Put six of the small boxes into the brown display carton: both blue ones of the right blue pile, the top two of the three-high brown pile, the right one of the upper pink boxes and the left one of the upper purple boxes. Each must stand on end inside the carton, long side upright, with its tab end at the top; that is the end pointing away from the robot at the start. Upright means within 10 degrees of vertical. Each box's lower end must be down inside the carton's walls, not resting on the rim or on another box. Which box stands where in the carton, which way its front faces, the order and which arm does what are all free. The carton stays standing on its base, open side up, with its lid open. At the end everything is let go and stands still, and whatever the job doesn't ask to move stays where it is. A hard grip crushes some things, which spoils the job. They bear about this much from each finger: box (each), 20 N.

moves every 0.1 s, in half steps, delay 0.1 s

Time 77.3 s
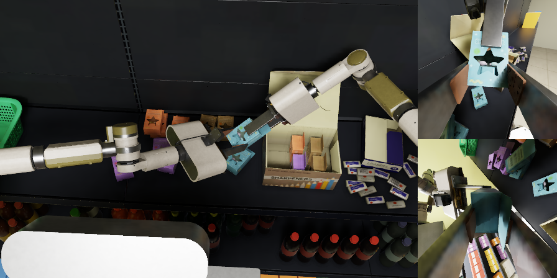C556 R525715398421553470545584531028 L520718396581537547548506412055

L500500500500500500505
hold
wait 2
R508494503 L496490496
R518488507 L490480493
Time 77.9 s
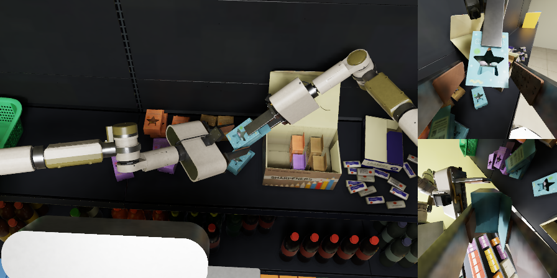C556 R526714398421553470545584531028 L520717396581537547548506412070

R521486510 L489478494
R520484509 L487478493
R511490506 L493486496
R503498503 L499496501
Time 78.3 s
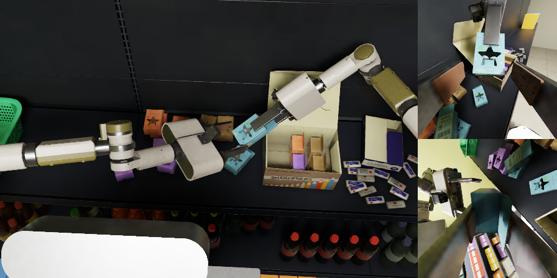C556 R529712399421553470545584531028 L518713394581536547548506412070

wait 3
R499504499499500499500
R501514496496502487500
R504528493493504476500
R507536493493504467500
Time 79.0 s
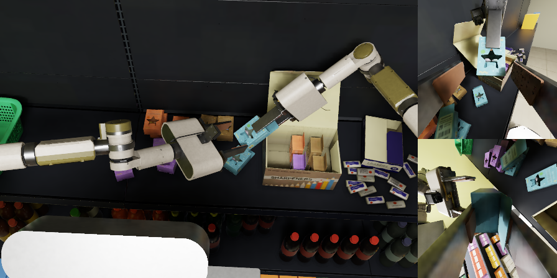C556 R531714399425558469551581528028 L518713394581536547548506412070

R516544496493508459500
R521546502495512452500
R528544509498514449500
R535538519503518449500
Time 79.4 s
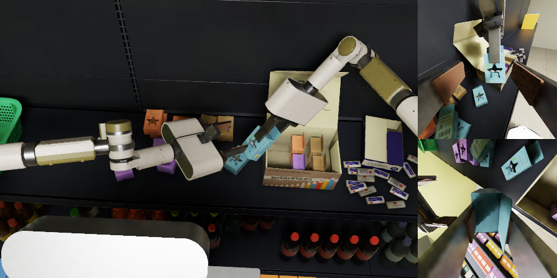C556 R535724398445578471577561519028 L518713394581536547548506412070

R542532529510522448500
R545522537515522449500
R543510544517524455500
R539500548520524461500
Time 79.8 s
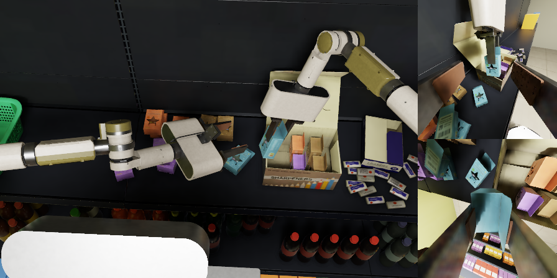C556 R543730404473595482595529508028 L518713394581536547548506412070

R536494548522520468500
R529490541519516476500
R522488531514514483500
R511492520510508490500
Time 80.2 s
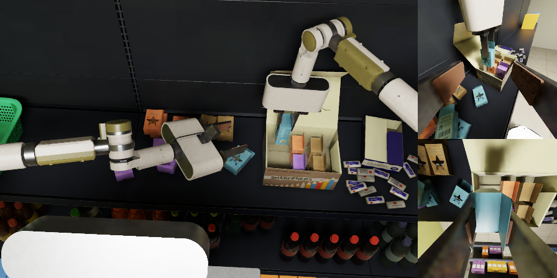C556 R552729415498600500600502492028 L518713394581536547548506412070

R501496507
hold
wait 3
L500512508497496503500
L501542533490486510500
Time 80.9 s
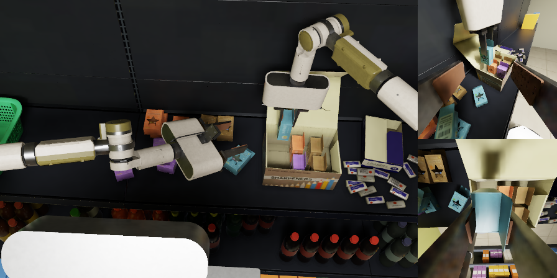C556 R553728416501600503600500490028 L518713395580537547548506413070

L502578554480478520500
L501606558474472528500
L498620547469470534500
L497622520463472534500
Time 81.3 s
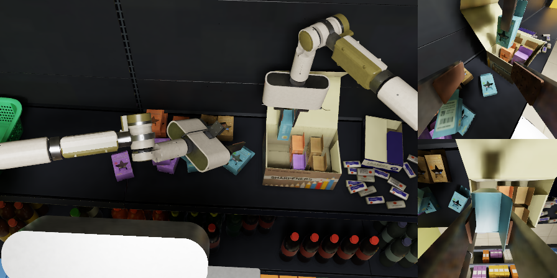C556 R553728416501600503599500490028 L517728405565554553561503421070

L496610493462474532500
L496588473464480529500
L499562467473486521500
L502534476484492513500
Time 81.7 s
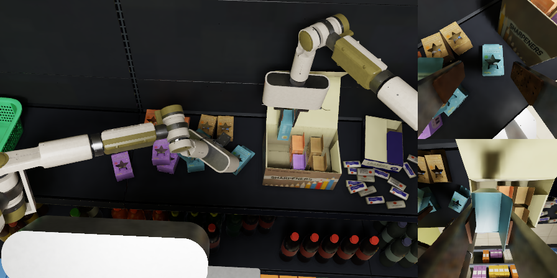C556 R553728416501600503599500490028 L514754405536583542576500435070

L503512489494498506500
hold
hold
hold
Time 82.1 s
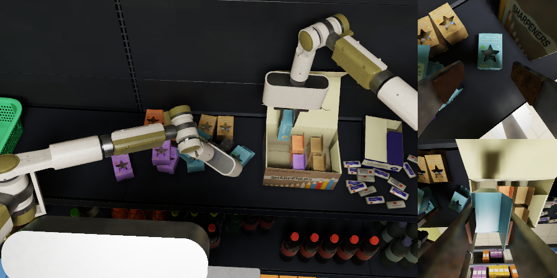C556 R553728416501600503599500490028 L514757403531586539578500437070

hold
R497512500 L510506504
R494522500 L517514509500504500500
R496526499 L514520509
R500526500 L508522509
R500526500 L508524509
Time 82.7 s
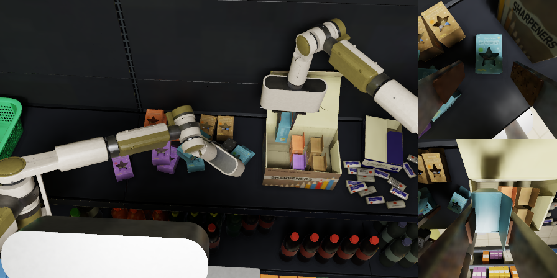C556 R552732417501600504600500490028 L516761405532587539577501436070

R500526500 L510524510
R500526500 L510524507500500500495
R499528499 L510522507500500500495
R500526497 L508524509500500500495
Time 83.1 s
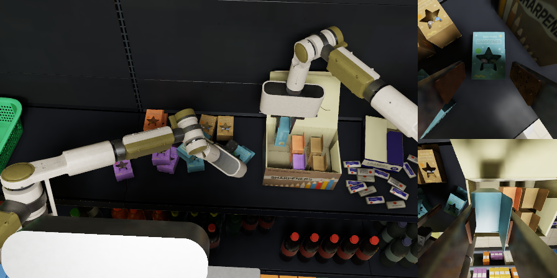C556 R552738417501600504599500490028 L518766407532587539577500436067

R501526499 L508524509500498500495
R500526500 L507512504500500500495
R500526500 L503502500500500500495
R500526500 L500500500500500500495
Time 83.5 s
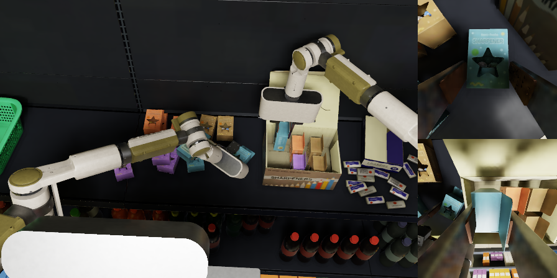C556 R552743417501600504599500490028 L520769408532587539577501436060

R499526499 L500500500500500500495
R499528499 L500500500500500500495
R501528499 L500500500500500500495
R501526499 L500500500500500500495
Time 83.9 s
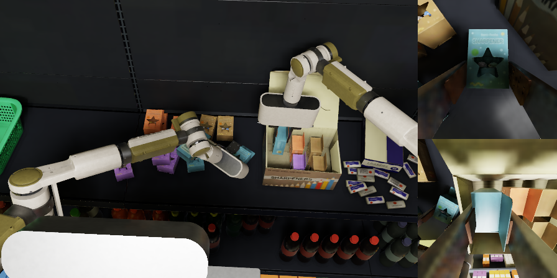C556 R552749417501600504599500490028 L520769408532587539577500436053

R500526500 L500500500500500500495
R500526500 L500500500500500500495
R499526499 L500500500500500500495
R499520499 L500500500500500500495
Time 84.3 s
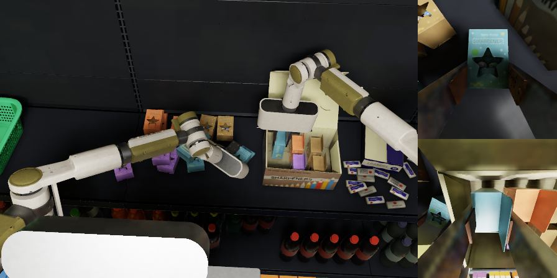C556 R552754417501600504599500490028 L520769408532587539577500436048

R501516499 L500500500500500500495
R501512499 L494490500500500500495
R500510500 L492478500500500500495
R500504500500500500516 L489474503500500500495
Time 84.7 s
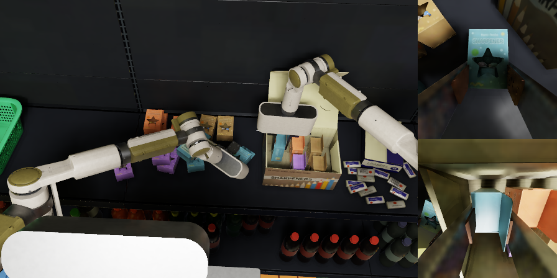C556 R552758417501600504599500490028 L519768408532587538576500436044

R500502500500500500516 L489474503500500500508
R501490501 L490474501504502496500
R500478500 L490474501509506492500
R500474500 L487476501511508492500
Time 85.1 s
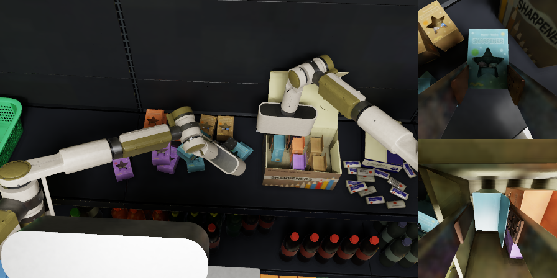C556 R552757417501600504600500490044 L517762408534585540575500434045

R500474500 L487476501511508492500
R501474501 L489476500511508492500
R501474501 L489476503511508492500
R501474501500500500512 L490476501510508490500
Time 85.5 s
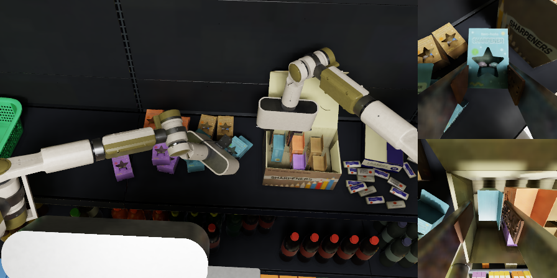C556 R552752417501600504600500490044 L516756408543579545571501430045

R501474501500500500512 L489476500510506490500
R499474501 L489476500511508492500
R499474501 L490474498511510492500
R501484501 L492486500504504496500
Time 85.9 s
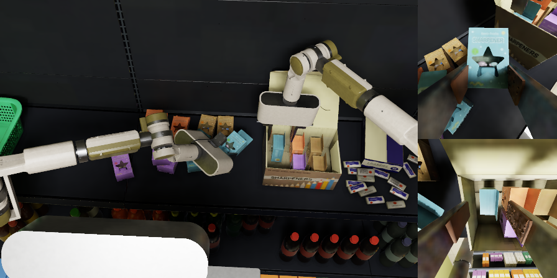C556 R551746417501600504600500490056 L514750408551571548567502425045

R501496501 L496498501
hold
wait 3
R497500497497498503500
R494498489493494507500
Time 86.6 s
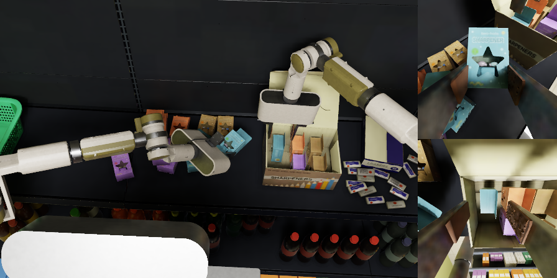C556 R551745417500600504600500491056 L513750408553570548566502425045

R487496479487490513500
R479490470483486520500
R473484467483482525500
R468474467483480534500
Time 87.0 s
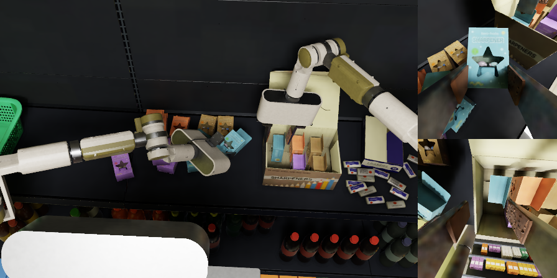C556 R547743411488599493599512500056 L513750408553570548566502425045

R465464470484478541500
R463454477487476544500
R462442484493478547500
R465434493498480549500
